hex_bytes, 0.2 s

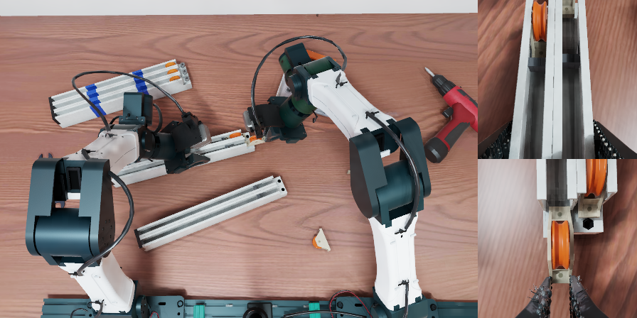R 36 858 368, -46 87 -14, -26 2 97, 13. L -118 861 336, 69 70 18, 26 0 -97, 42. Camera 900, -4 94 34, 100 4 0

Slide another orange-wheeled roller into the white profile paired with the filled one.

800800800800800800FFF800800800800800800FFF
